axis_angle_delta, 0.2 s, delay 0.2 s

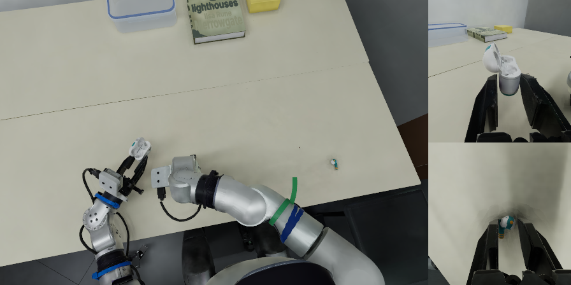R 260 87 13, -1 -1 -100, 99 -14 0, 18. L 337 197 82, 74 -67 -8, -67 -74 2, 21. Camera 151 52 762, 26 -6 -96, -23 -97 1

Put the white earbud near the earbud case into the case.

right position: 0.5 0.3 3.9; rotation: 0.84 -0.50 -0.22 14.2; gripper: 1.2
left position: -0.8 -1.6 0.1; rotation: -0.39 -0.62 0.69 2.3; gripper: 0.0
